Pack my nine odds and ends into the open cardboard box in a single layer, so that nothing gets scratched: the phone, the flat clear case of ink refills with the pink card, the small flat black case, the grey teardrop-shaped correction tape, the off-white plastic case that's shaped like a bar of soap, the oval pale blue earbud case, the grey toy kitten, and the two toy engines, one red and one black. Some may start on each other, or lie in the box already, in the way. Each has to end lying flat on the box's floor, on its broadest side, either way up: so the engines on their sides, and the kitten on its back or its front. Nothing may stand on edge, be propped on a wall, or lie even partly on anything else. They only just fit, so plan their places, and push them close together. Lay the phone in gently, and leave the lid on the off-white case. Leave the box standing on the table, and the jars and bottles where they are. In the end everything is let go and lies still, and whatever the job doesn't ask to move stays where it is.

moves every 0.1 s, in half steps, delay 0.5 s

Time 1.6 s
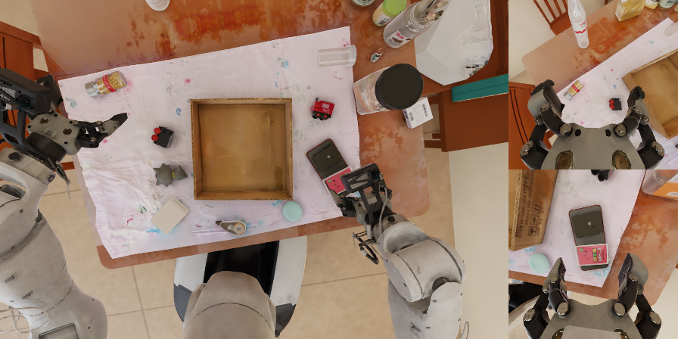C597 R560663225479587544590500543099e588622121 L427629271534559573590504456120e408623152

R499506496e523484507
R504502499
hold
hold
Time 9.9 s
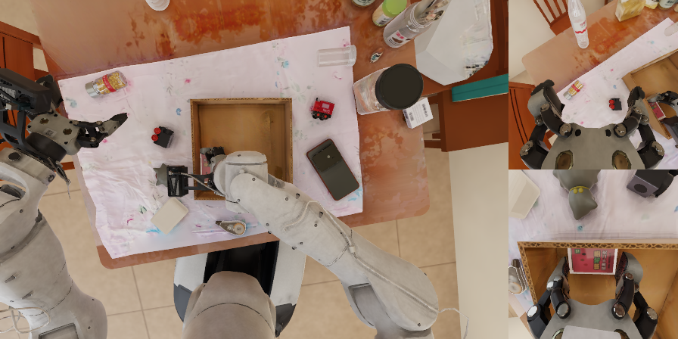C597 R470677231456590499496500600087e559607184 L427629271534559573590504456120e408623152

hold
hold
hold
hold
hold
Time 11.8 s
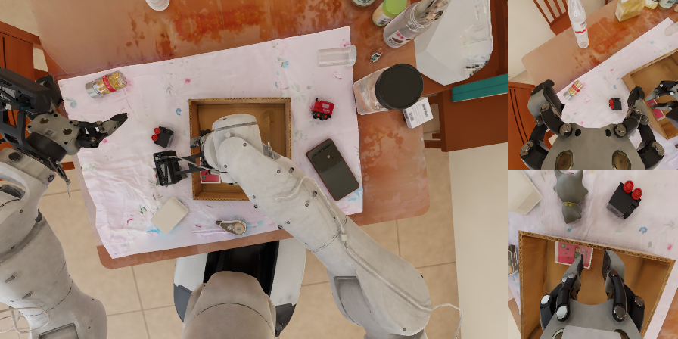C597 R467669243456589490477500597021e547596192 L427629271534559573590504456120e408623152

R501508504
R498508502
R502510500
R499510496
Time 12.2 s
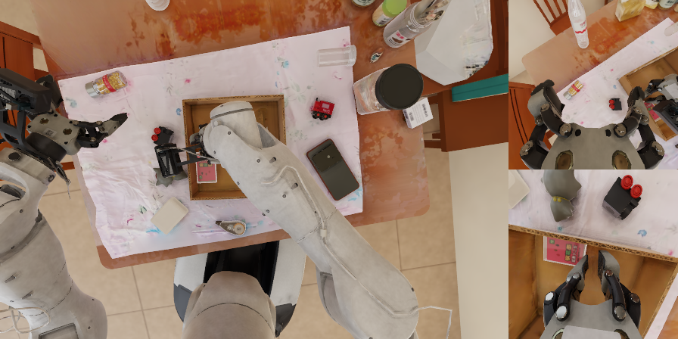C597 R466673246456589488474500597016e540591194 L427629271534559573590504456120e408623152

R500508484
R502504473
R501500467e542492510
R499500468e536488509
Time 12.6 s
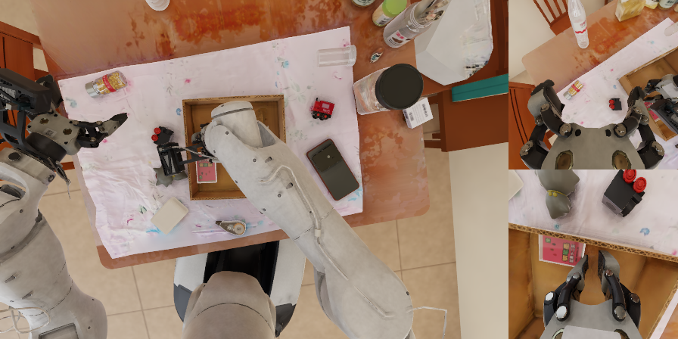C597 R467675246456589488474500597016e540590194 L427629271534559573590504456120e408623152

R507500479
R506500487
R501492496
R503484504
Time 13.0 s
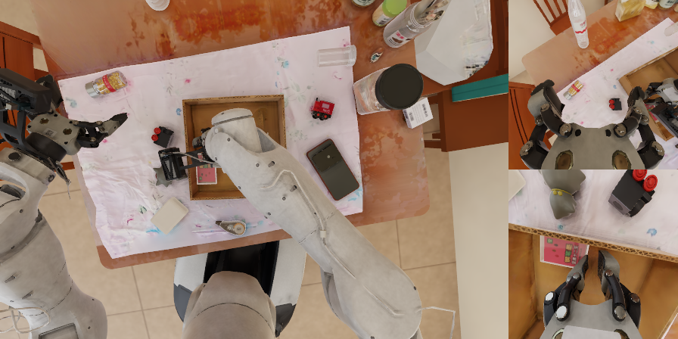C597 R466676241455589488475500597016e544591194 L427629271534559573590504456120e408623152

R501472508
R502464512e506468513
R499474508e504472512
R503490510
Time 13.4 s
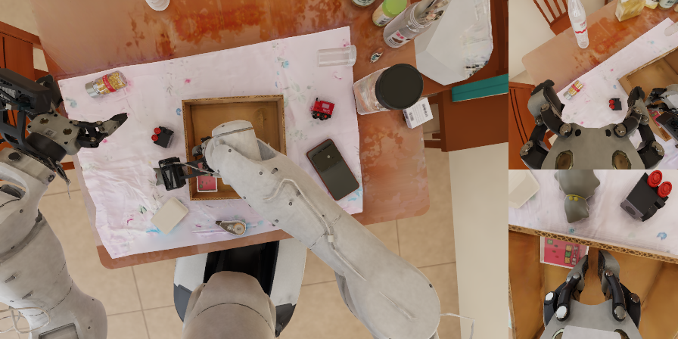C597 R467676237456589488474500596016e548589195 L427629271534559573590504456120e408623152

hold
hold
hold
R500476500
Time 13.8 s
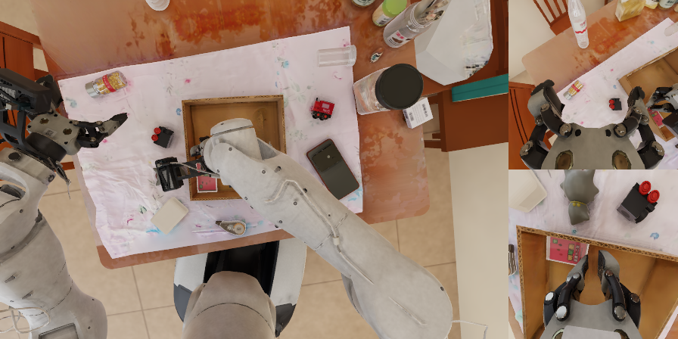C597 R467671239456589488474500597016e550587197 L427629271534559573590504456120e408623152

R502452500500502498500
R529448504502512498500
R553456506504522497500
R561468503502522498500
R563478501500524498500
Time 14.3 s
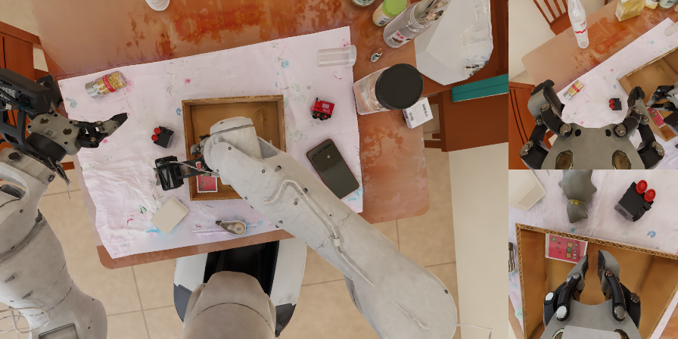C597 R467669238456589488474500597016e552585197 L427629271534559573590504456120e408623152

R569490500501528496500
R567496500501524496500
R564494496500524498540
R571494500500528498540
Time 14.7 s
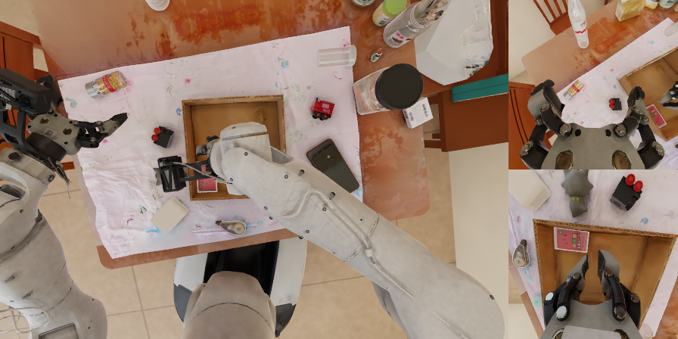C597 R475661239457590494486500599016e562581198 L427629271534559573590504456120e408623152

R565496500499524496540
R565494500499524496536
R569494500500528498524e555510465
R565496500500526498511e550512466
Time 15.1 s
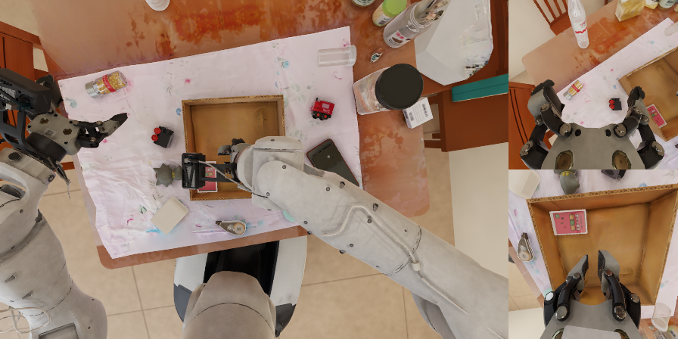C597 R487660239458591502505500600028e576579195 L427629271534559573590504456120e408623152

R562498497498526498500
R568498498497528496500
R564498498497526496500
R564498496498524498500
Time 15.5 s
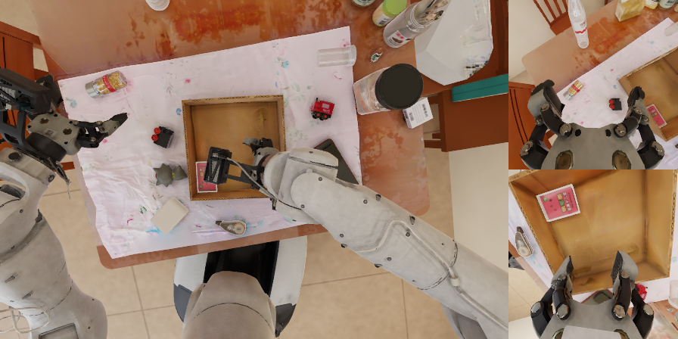C597 R501658240462592510524499597082e586579190 L427629271534559573590504456120e408623152

R570498498500528498500
R567500500499526496500e535508462
R562502497497524496500e531512463
R568502496498528498500
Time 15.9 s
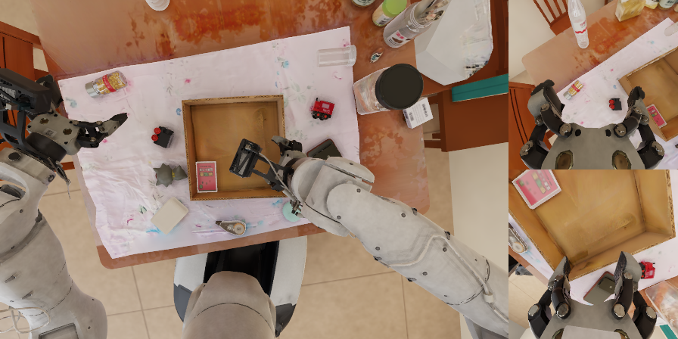C597 R514658239466593516542500591083e596579183 L427629271534559573590504456120e408623152

R564502496498526498500
R558516497498524498500
R552526496498522498500
R548528495496518499500
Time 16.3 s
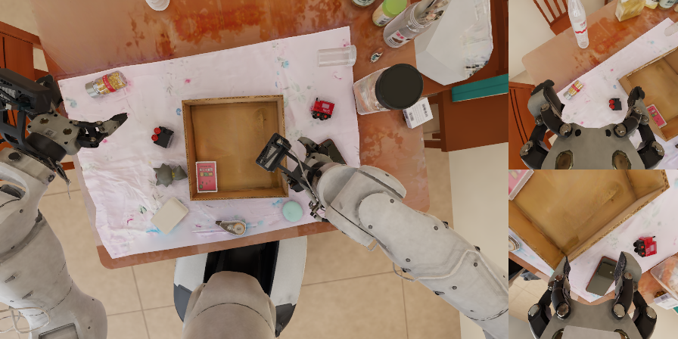C597 R527658240471593521557499582083e603579177 L427629271534559573590504456120e408623152

R540524496498516498500
R530518500498512498500
R524516496498510498500
R520514499498508500500
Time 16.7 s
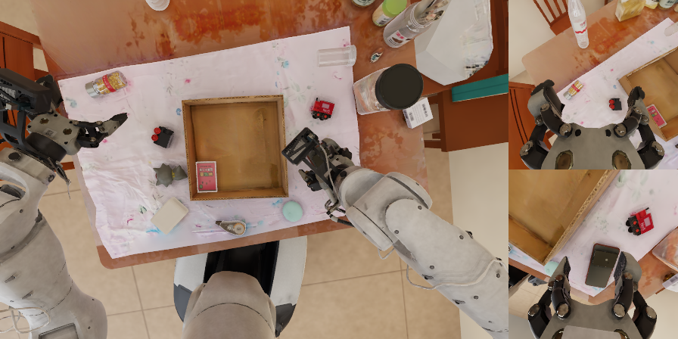C597 R539660239476594525571499571083e607580171 L427629271534559573590504456120e408623152

R518512497498506500500
R518510497500506500500
R516510498500506500500
R514512496498506498500
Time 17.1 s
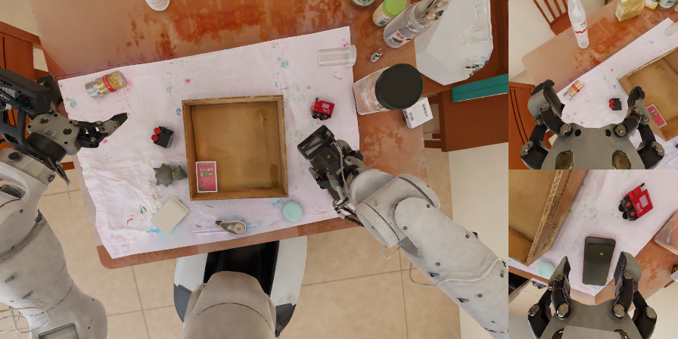C597 R545664239479595525577499564083e609581168 L427629271534559573590504456120e408623152

R514510498
R510508499500504498500
R506506497e501510494
R504504497
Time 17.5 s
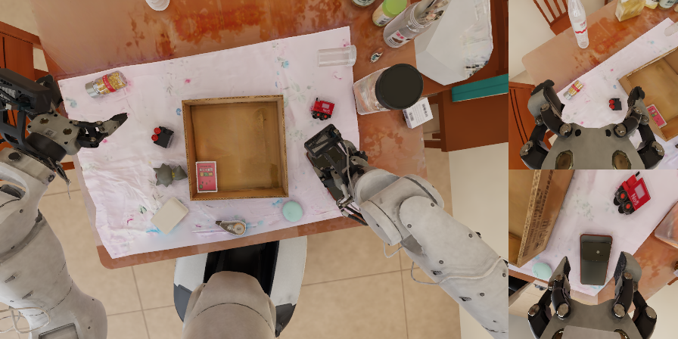C597 R548665239480594526579500561083e609581167 L427629271534559573590504456120e408623152

hold
hold
hold
R502530498
